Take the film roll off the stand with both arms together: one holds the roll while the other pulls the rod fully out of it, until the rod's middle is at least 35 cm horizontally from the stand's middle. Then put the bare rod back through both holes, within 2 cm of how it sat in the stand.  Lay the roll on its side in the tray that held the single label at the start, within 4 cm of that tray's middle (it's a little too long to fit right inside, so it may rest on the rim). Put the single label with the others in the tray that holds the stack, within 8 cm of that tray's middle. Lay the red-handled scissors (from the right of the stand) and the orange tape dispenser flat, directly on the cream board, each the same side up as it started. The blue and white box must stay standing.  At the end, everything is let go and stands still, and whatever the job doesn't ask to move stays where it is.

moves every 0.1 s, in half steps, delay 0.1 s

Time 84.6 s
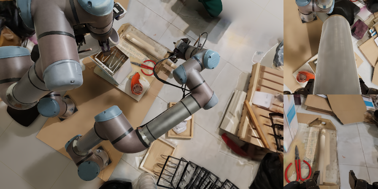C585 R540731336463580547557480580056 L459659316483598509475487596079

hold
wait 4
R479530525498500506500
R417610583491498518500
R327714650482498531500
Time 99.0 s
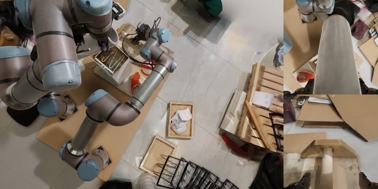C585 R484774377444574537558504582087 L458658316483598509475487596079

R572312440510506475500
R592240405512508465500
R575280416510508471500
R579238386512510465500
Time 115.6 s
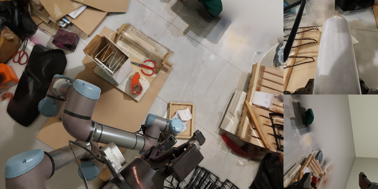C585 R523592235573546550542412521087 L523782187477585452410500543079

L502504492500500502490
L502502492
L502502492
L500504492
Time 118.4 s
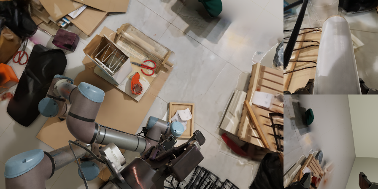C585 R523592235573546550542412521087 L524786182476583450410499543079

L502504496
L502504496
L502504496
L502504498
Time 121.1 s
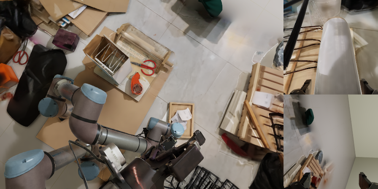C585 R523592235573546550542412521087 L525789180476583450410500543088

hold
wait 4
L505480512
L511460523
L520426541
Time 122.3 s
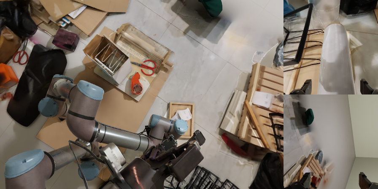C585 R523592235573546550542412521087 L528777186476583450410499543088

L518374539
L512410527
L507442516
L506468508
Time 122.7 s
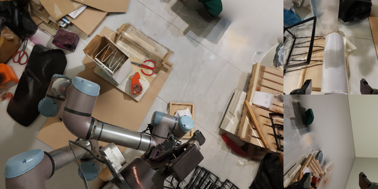C585 R523592235573546550542412521087 L530763191476583450410500543088

L504484504
L502492500
L502496500
hold
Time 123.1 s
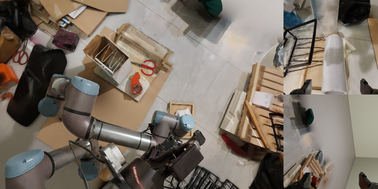C585 R523592235573546550542412521087 L531760192476583450410500543088

hold
hold
hold
hold
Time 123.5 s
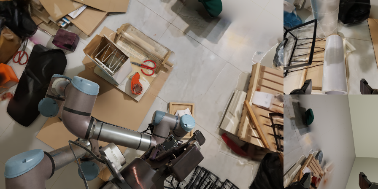C585 R523592235573546550542412521087 L531759192476583450410500543088

hold
hold
hold
hold
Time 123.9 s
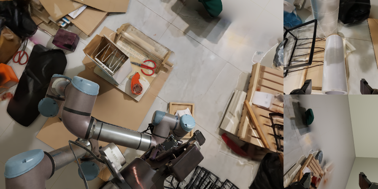C585 R523592235573546550542412521087 L531759192476583450410500543088

hold
hold
hold
hold
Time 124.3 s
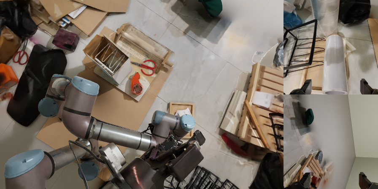C585 R523592235573546550542412521087 L531759192476583450410500543088

done
